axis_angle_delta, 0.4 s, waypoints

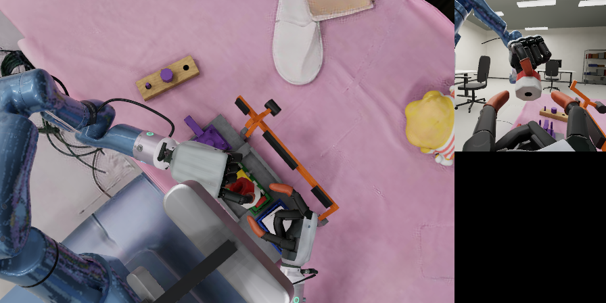R 326 7 209, -22 96 19, 98 21 3, 61, tips 29 91 128, 23 143 141, 4 69 73, -14 77 68, -33 79 67. L 313 52 224, 42 -65 -63, 11 -65 75, 43, tips -17 90 123, -3 128 151, 7 71 81, 25 77 72, 45 80 77. Camera 223 -9 1374, 10 11 -99, 74 -67 0

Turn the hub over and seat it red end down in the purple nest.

right position: -0.9 2.8 0.4; rotation: -0.27 -0.38 0.89 0.9; gripper: 5.8; thumb: 0.0 0.0 0.0; index: 0.0 0.0 0.0; ring: 0.0 0.0 0.0
left position: 0.1 0.1 0.2; rotation: -0.87 -0.25 0.42 0.5; gripper: 0.0; thumb: 0.0 0.0 0.0; index: 0.0 0.0 0.0; little: 0.0 0.0 0.0
